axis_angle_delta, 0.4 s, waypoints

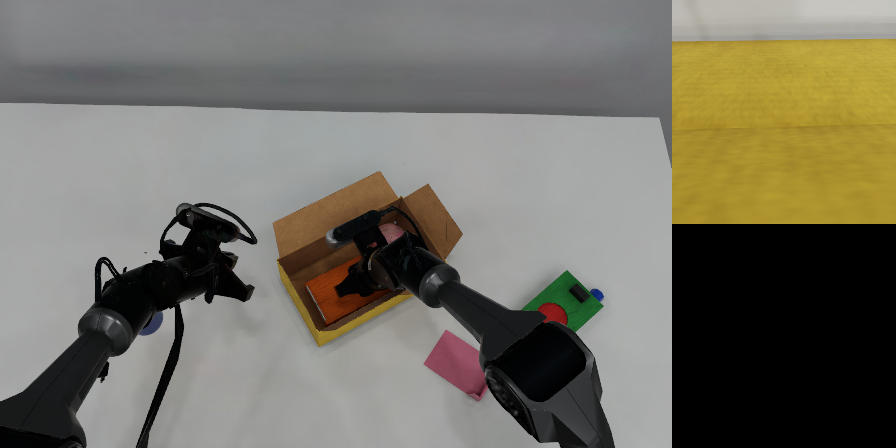R 397 -14 55, 25 15 -96, -49 87 1, 26. L 368 200 184, 49 -29 -82, 48 87 -2, 0. Camera 37 43 1065, 41 0 -91, 2 -100 1

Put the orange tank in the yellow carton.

right position: -0.3 0.1 -0.3; rotation: -0.36 0.62 0.70 0.6; gripper: 0.0
left position: 0.1 0.1 0.0; rotation: 0.92 0.08 0.39 0.4
